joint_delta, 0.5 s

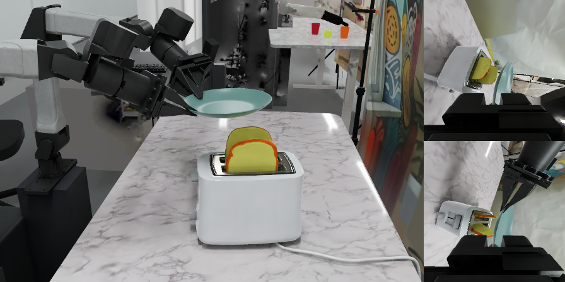R joints 26 88 82 -22 -8 -95, 441 -27 296, 72 51 -46, 37 28 89, 4. L joints -3 92 85 -23 32 -71, 437 75 295, 71 -57 -42, 31 -29 91, 4. Camera 557 -775 561, -9 91 -40, 99 10 0

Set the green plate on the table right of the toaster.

R498499497502493497496 L500500500499502498515
